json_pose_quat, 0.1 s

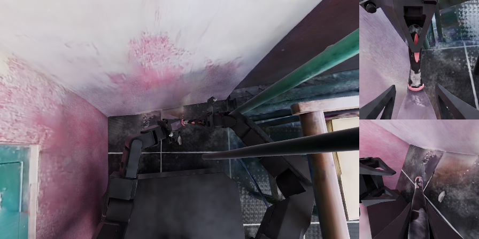R 430 -146 248, 9 80 -60, 37 -59 -72, 20. L 416 -58 251, 31 -84 -45, -93 -16 -33, 55. Camera 306 -11 1138, 15 -6 -99, -8 -100 4
{"right": {"position": [0.430, -0.146, 0.248], "rotation": [0.430, -0.882, -0.148, -0.122], "gripper": 0.020}, "left": {"position": [0.416, -0.058, 0.251], "rotation": [0.213, 0.592, -0.612, 0.479], "gripper": 0.055}}

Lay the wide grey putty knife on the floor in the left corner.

{"right": {"position": [0.429, -0.148, 0.246], "rotation": [0.428, -0.884, -0.146, -0.120], "gripper": 0.000}, "left": {"position": [0.415, -0.059, 0.250], "gripper": 0.056}}
